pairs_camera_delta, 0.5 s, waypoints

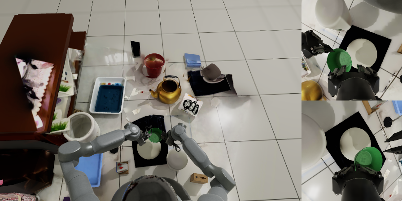R 86 291 1402, -30 31 90, -83 -55 -8, 3. L -27 281 1358, 28 30 91, -80 60 5, 36. Camera 1542, 0 -48 -88

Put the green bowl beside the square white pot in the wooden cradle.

R: position x=-3 y=+0 z=-3 rotation rx=+0.1 ry=-0.3 rz=-0.3 grip=-3 | L: position x=+0 y=+0 z=+0 rotation rx=+0.0 ry=+0.1 rz=+0.0 grip=+1
